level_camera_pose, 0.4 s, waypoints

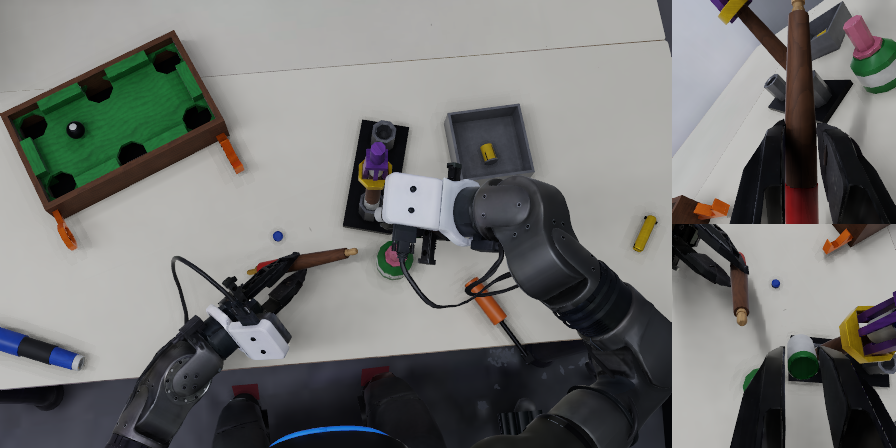R 59 783 225, -66 73 19, 11 -16 98, 15. L -50 867 183, 71 11 70, 49 64 -59, 18. Camera 946, 0 96 26, 100 0 0
R515696306434573519511484598015 L488717296571511570549564441018

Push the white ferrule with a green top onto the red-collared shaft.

R512697301422563503514512598000 L488717296571511570549564441000
